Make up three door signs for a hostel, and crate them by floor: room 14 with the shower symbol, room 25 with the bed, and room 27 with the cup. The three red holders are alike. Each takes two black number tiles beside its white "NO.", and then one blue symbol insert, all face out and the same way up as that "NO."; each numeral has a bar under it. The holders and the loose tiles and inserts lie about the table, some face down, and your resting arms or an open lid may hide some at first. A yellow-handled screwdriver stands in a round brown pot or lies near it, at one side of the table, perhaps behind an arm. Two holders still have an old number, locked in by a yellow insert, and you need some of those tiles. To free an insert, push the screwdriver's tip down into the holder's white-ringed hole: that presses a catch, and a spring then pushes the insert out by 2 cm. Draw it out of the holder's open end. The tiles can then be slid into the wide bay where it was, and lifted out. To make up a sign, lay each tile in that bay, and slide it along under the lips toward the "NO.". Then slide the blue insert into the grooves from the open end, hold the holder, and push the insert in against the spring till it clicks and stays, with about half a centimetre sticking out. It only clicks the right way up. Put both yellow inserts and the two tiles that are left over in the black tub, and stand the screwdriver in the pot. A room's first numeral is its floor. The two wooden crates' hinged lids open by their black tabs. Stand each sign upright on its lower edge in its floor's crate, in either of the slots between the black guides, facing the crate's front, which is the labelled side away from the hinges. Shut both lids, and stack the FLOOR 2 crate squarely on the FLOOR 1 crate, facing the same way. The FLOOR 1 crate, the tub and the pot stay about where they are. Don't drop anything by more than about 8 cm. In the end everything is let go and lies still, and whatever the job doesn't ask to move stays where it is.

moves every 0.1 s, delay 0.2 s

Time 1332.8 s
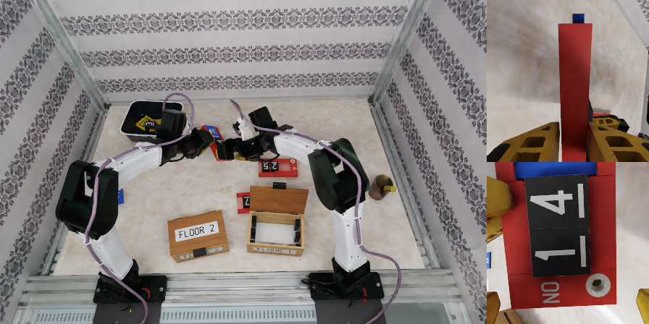C556 R480699385422562510560569542091 L469692396555564554567428518016

R490497510505500501500
R492491511507501502500
R493488513507501503500
R494486514508502503500
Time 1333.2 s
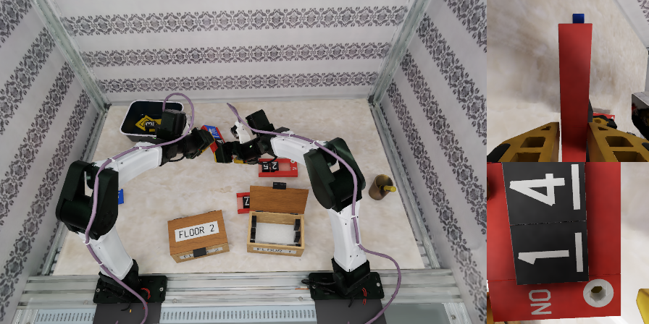C556 R479703384423563507560569541091 L469692396555564554567428518016

R495486514507502502500
R495487513507501502500
R495487513507501502500
R496488512507501502500
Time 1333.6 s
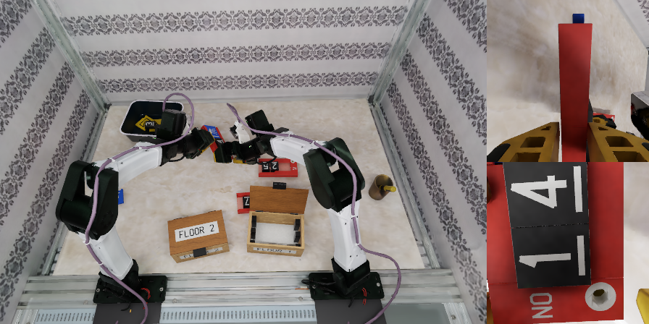C556 R479702384422562508560569541091 L469692396555564554567428518016

R497491510506501501500
R499496506504501500500
R500498504
R500499502
